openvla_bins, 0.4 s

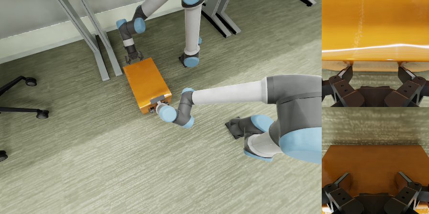R -210 -370 851, 22 73 65, 90 -40 15, 85. L -29 -13 735, -23 -17 96, 90 -42 14, 85. Camera 797, 0 -33 -94

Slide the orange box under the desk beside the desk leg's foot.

121 111 133 128 128 128 255 121 111 134 130 127 128 255
